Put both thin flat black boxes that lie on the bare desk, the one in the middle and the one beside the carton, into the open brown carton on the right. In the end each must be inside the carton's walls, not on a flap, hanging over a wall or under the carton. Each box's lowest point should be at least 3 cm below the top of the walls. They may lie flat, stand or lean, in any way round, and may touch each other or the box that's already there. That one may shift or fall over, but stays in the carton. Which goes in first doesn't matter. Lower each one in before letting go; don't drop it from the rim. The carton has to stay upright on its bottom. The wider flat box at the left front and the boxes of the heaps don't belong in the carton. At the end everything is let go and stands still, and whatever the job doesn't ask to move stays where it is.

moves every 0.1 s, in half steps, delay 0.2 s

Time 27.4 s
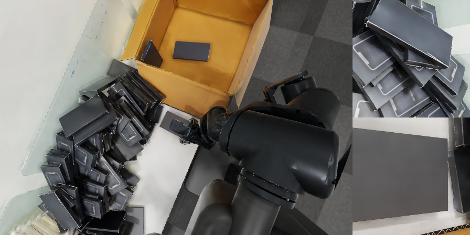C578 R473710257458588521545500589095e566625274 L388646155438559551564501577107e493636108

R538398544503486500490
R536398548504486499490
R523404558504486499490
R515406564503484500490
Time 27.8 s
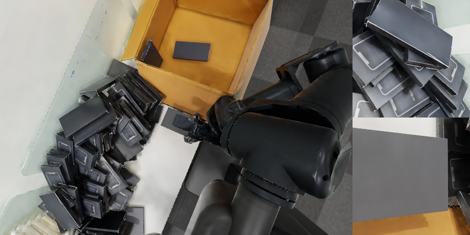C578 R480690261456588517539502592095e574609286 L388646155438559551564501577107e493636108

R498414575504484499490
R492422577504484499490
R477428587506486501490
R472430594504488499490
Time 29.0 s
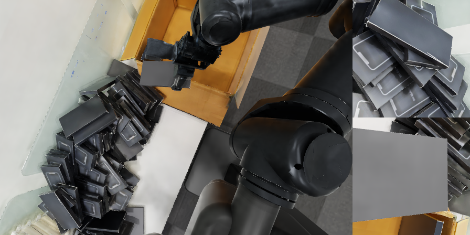C578 R470645308454589503510501599095e569579307 L388646155438559551564501577107e493636108

R497496502
hold
hold
hold
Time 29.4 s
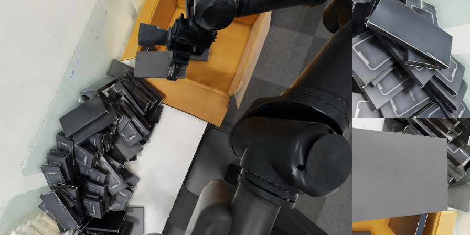C578 R467641313453588503509501600095e566578309 L388646155438559551564501577107e493636108

R496498508e500502500
R494502525501504504490e503506498
R492508545501510507490e508512494
R493512569500516510490e510520490
R495516588500520513490e510526487
R501524604501522514490e512532486
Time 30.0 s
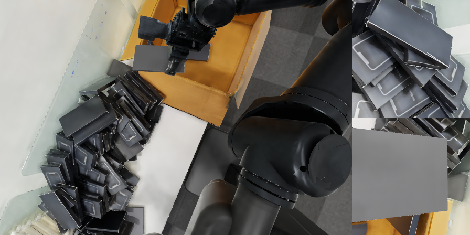C578 R465641320450587507513500599095e567579308 L388646155438559551564501577107e493636108

R510532612501522514490e508540484
R521542616503522513490e506546482
R529554614503520513490e504550482
R538566603502516509490e498552481
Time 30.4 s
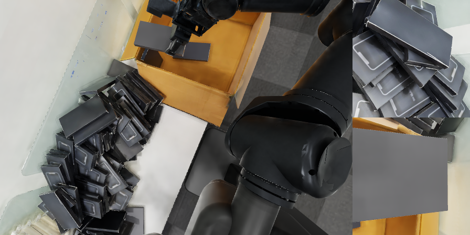C578 R466647343444581517527499596095e568586305 L388646155438559551564501577107e493636108

R545580589501512504490e492556481
R546590571501506502490e488558482
R547602550499502498490e482558481
R542610528496496495490e478558482
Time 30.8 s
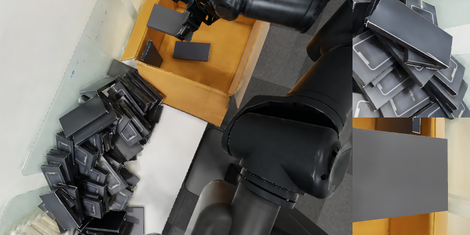C578 R475660364442578525536497593095e568596301 L388646155438559551564501577107e493636108

R537612509495492491490e472554484
R529608492494490489490e470550485
R522602480493486488490e469546486
R516594469491484489490e469540486
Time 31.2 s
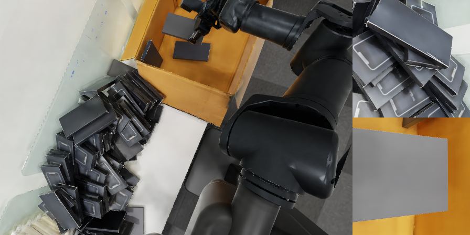C578 R484682370446581522532496595095e564607298 L388646155438559551564501577107e493636108

R511580466491486489490e471534490
R508564468493488491490e475528491
R502546473495490494490e481520495
R499528483496492495490e488512497
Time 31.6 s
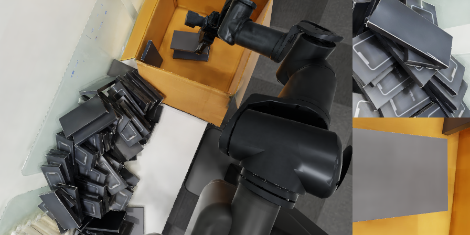C578 R489700365452587512521498598095e558614296 L388646155438559551564501577107e493636108

R497512490e493506501
R495502497
R498502497
hold
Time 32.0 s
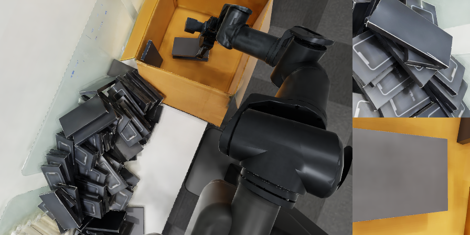C578 R489705362454588508517500599095e556617295 L388646155438559551564501577107e493636108

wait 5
R500510500
R500518500
R502522499
R500522500
R500514500500502500514
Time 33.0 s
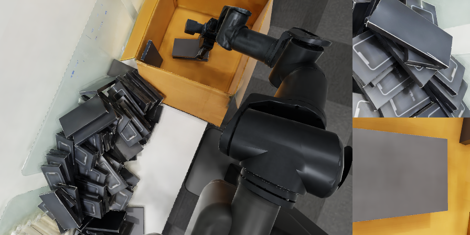C578 R489707362454588508517500599095e555617295 L388646155438559551564501577107e493636108

R500504500500502500514
R500500500500500500511
R501500502500500500505
hold
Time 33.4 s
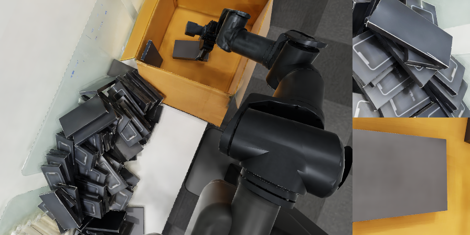C578 R489709361454588508517500599104e554618294 L388646155438559551564501577107e493636108

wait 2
R502458499
R503416498
R502394499503496500500
R501400492501494502500
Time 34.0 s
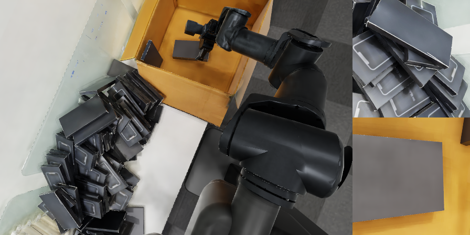C578 R489704361454588507518501598107e556617294 L388646155438559551564501577107e493636108

R500402487502492503500
R497400487502492503500
R497400487502492503500
R494400489502492503500
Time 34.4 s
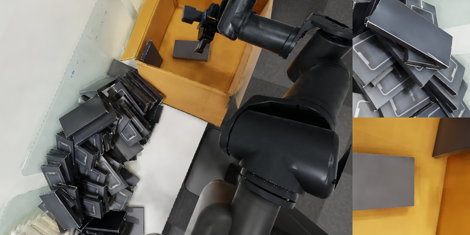C578 R488684359451587506514501599107e565609295 L388646155438559551564501577107e493636108

R494402487502492503500
R493400488502492503500
R493398488501492504500
R491398489501492504500
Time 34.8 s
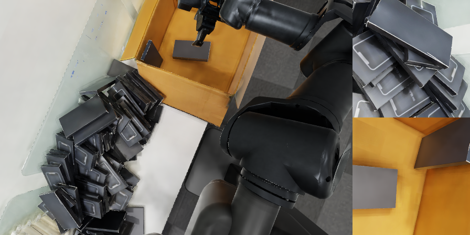C578 R486663356449586504509501600107e570603296 L388646155438559551564501577107e493636108

R495440494
R497480500
hold
hold
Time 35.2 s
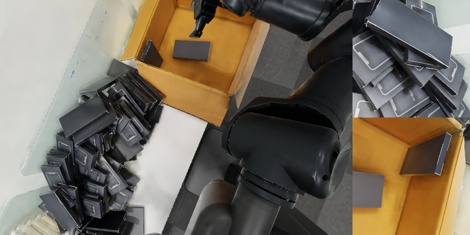C578 R485648354446584502505500600107e571599297 L388646155438559551564501577107e493636108

hold
hold
hold
hold
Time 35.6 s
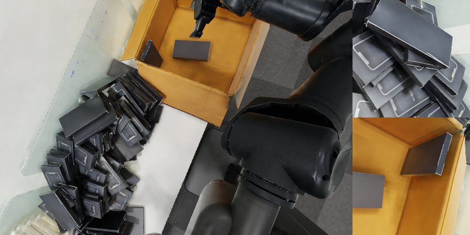C578 R485648354447585502505500600107e571599297 L388646155438559551564501577107e493636108

hold
hold
hold
hold
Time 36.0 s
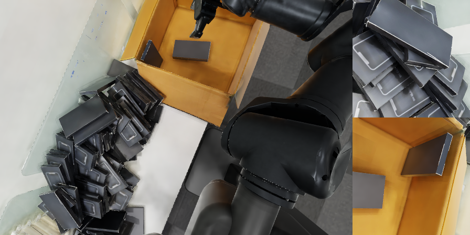C578 R485648354447585502505500600107e572599297 L388646155438559551564501577107e493636108

hold
hold
hold
hold
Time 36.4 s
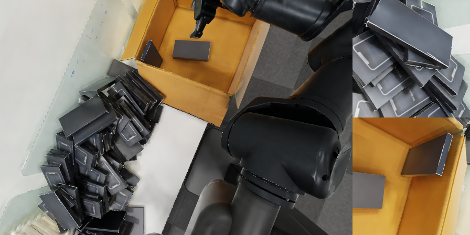C578 R485648354447585502505500600107e572599297 L388646155438559551564501577107e493636108

done
